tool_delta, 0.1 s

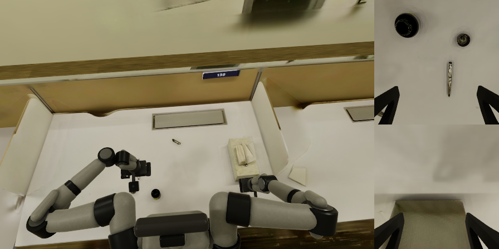R 295 1111 358, -1 96 29, -100 1 -8, 69. L -257 1003 376, 0 100 -2, -99 0 -11, 89. Camera 1180, -2 83 56, 100 2 0

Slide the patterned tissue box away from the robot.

R497494504499499500501 L501498500
